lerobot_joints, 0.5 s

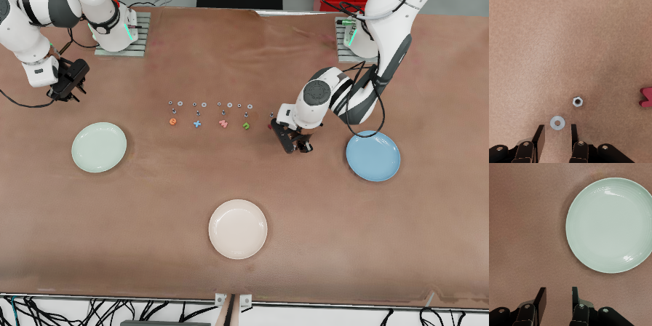R joints 6 -23 -7 -160 -5 139 -59, 361 -530 174, 0 1 -100, 88 -47 0, 32. L joints -16 27 -16 -124 16 148 17, 463 216 36, 0 0 -100, -89 -46 0, 32. Camera 870 25 1033, -31 0 -95, -2 100 1
{"right_j1.pos": 6.1, "right_j2.pos": -23.2, "right_j3.pos": -7.2, "right_j4.pos": -160.5, "right_j5.pos": -4.5, "right_j6.pos": 138.6, "right_j7.pos": -59.4, "right_grip.pos": 36, "left_j1.pos": -16.0, "left_j2.pos": 27.0, "left_j3.pos": -16.4, "left_j4.pos": -124.2, "left_j5.pos": 15.9, "left_j6.pos": 147.9, "left_j7.pos": 17.0, "left_grip.pos": 37}

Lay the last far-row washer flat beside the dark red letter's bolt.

{"right_j1.pos": 6.1, "right_j2.pos": -23.2, "right_j3.pos": -7.2, "right_j4.pos": -160.5, "right_j5.pos": -4.5, "right_j6.pos": 138.6, "right_j7.pos": -59.4, "right_grip.pos": 36, "left_j1.pos": -16.9, "left_j2.pos": 29.4, "left_j3.pos": -15.1, "left_j4.pos": -123.6, "left_j5.pos": 17.2, "left_j6.pos": 150.0, "left_j7.pos": 16.0, "left_grip.pos": 36}
